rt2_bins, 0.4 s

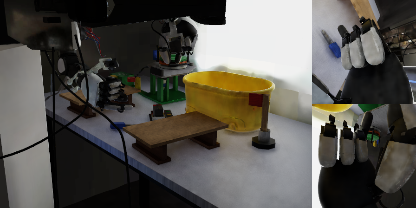R 420 47 197, -18 42 -89, -98 -11 15, 33, tips 33 103 75, 35 45 80, 22 77 10, 38 76 -3, 52 74 -17. L 250 73 79, 65 -25 -72, -41 -91 -5, 62, tips 30 -112 77, 31 -25 80, 21 -71 12, 36 -70 -1, 51 -70 -13. Camera -400 -886 438, 60 74 -30, 78 -63 0

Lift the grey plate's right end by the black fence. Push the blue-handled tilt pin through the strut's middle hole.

0 131 156 120 128 130 114 175 128 128 128 128 128 128 128 128 128 128 128 128 128 128 128 105 137 124 122 121 138 70 128 128 128 128 128 128 128 128 128 128 128 128 128 128 128
